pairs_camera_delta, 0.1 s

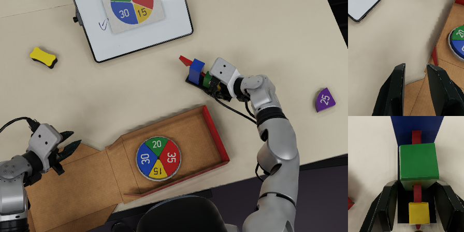R 101 -86 991, -63 -12 76, 47 -84 26, 40. L -230 51 826, 57 -40 72, 73 66 -20, 23. Camera 929, 0 -31 -95

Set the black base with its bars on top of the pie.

R: grip=-11 | L: position x=-3 y=+7 z=+5 rotation rx=-1.5 ry=+0.0 rz=-1.5 grip=+1
